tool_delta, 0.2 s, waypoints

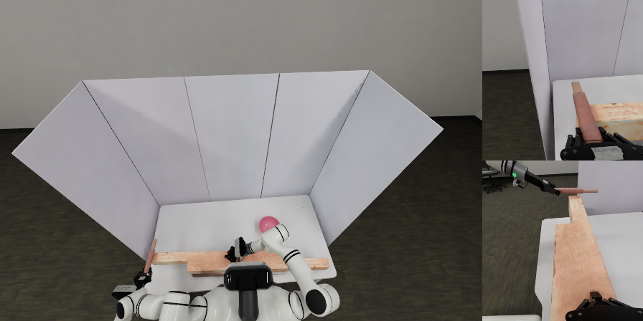R -78 1264 355, -72 70 -2, -3 0 100, 0. L -520 1250 276, -2 48 88, 100 0 2, 30. Camera 1421, 0 75 66, 100 -1 0

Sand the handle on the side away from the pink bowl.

R496500500500499500500 L491501503500499500470
